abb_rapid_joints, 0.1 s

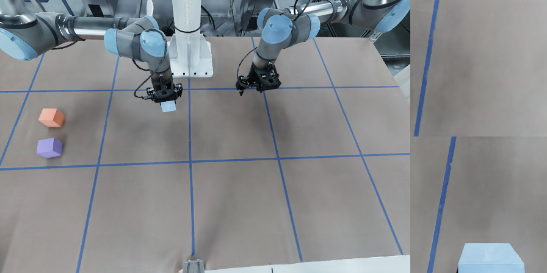R joints 26 -55 106 -99 107 63, 358 -100 112, 0 0 -100, 14 -99 0, 57. L joints -32 -105 -121 -86 -111 -75, 344 264 146, 0 0 -100, 15 -99 0, 87. Camera 855 -2 821, -41 7 -91, 6 100 5
T_ROB_R: MoveAbsJ [25.6,-54.8,105.6,-99.2,107.3,62.6], vmax, fine, tool0;
T_ROB_R: g_MoveTo 57.4;
T_ROB_L: MoveAbsJ [-31.7,-104.7,-121.4,-86.0,-111.4,-75.3], vmax, fine, tool0;
T_ROB_L: g_MoveTo 86.8;

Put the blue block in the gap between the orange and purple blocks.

T_ROB_R: MoveAbsJ [31.6,-67.3,112.7,-95.1,111.2,57.9], vmax, fine, tool0;
T_ROB_R: g_MoveTo 16.7;
T_ROB_L: g_MoveTo 87.5;
